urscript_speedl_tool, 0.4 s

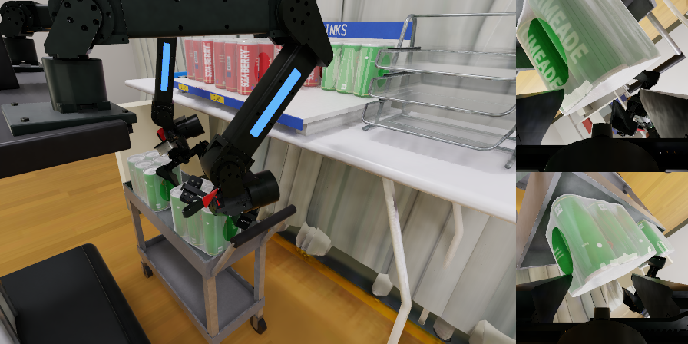R -95 371 562, -28 57 77, -88 -47 3, 86. L -176 367 681, 43 47 -77, 83 -54 13, 86. Camera 205, 1 45 89, 100 -2 0

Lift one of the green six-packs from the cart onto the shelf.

speedl(in_tool([0.006, 0.037, -0.001, -0.29, -0.07, 0.06]), a=5) # right
rq_move(0) # right
speedl(in_tool([0.006, 0.031, -0.001, -0.16, -0.15, -0.06]), a=5) # left
rq_move(0) # left
